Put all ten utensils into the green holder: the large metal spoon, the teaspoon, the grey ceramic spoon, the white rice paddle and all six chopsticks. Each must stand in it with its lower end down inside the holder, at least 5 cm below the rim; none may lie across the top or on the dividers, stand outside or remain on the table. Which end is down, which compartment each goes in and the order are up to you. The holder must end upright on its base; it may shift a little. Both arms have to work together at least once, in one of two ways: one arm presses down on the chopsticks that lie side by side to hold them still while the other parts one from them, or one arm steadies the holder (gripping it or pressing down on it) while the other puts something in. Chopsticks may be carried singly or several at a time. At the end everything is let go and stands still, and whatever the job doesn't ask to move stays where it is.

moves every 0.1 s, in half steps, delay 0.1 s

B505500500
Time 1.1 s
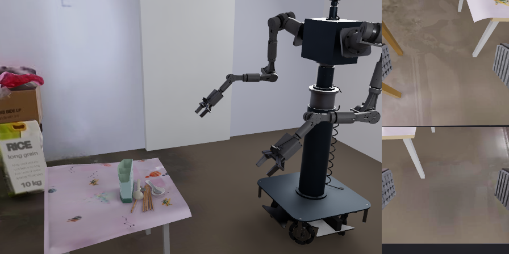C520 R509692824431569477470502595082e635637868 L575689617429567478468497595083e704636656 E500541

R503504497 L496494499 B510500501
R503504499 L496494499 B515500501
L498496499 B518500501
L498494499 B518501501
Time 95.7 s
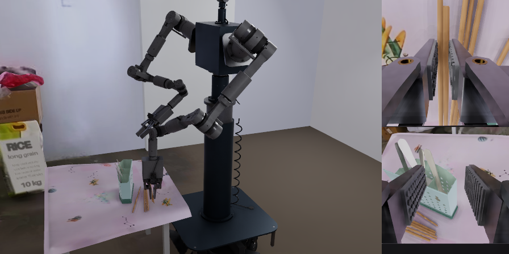C520 R433677698432555451447509584036e431616778 L453730641493600505402494482009e508618592 E500560

L480436507484526519491e516510493
L482442508484524519491e524518505
L486446514485522520491
L485448509484524519491
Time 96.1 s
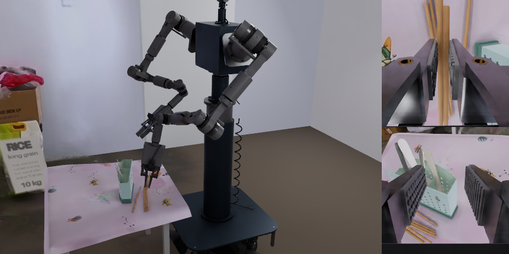C520 R433677698432555451447509584036e431616778 L448716641478597494403478503009e510619590 E500560

L484450507482524519491e519514507
L484450507481524520491e526520510
L489452511485524520491
L490454509484526519491
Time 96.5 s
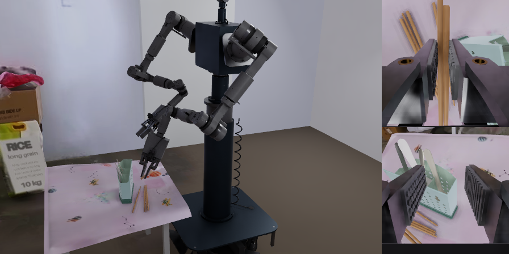C520 R433677698432555451447509584036e431616778 L444705643461591486410465525009e512620591 E500560

L487456506482524519491e513508501
L486456507482524519491e514510502
L489458506484524519491
L488458508484524519491
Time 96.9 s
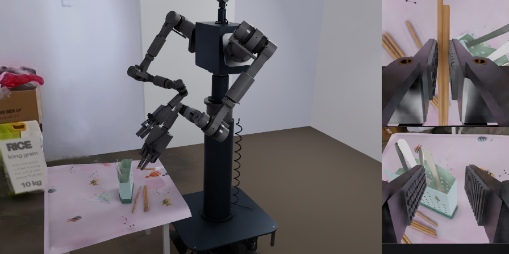C520 R433677698432555451447509584036e431616778 L441695644445582484422457546009e513621590 E500560

L486458503482524519491
L485458505482524519491
L485458505483524521491
L486458507483526521491e499494482
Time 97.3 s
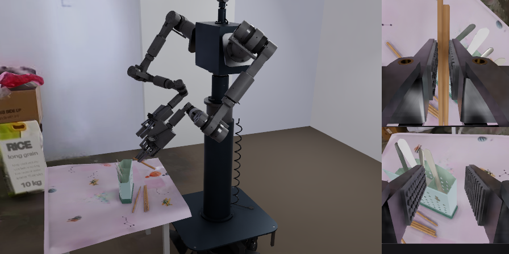C520 R433677698432555451447509584036e431616778 L438685646430570485440454565009e512620588 E500560

L488460504482524519491
L486462503482524519491
L485460505481524520491
L485460505481524520491
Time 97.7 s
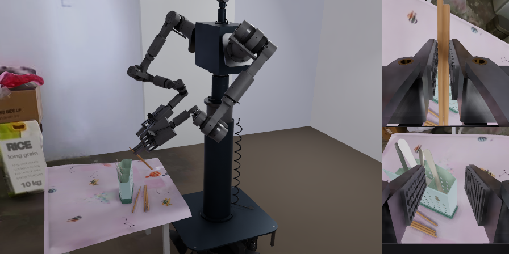C520 R433677698432555451447509584036e431616778 L434676646418557491461457581009e511617583 E500560

L485462505482524519491
L484462502482524519491
L483462504483524521491
L484462502483524521491
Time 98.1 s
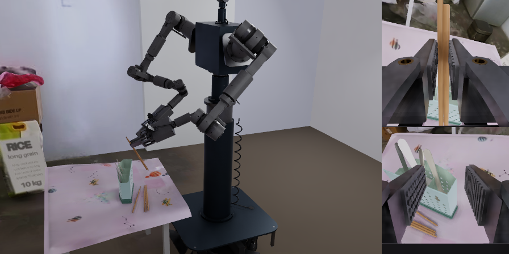C520 R433677698432555451447509584036e431616778 L431667648409542500483464592009e508613578 E500560

L484464502482524519491
L482464501481524520491
L482464501481524520491
L482466501482524519491
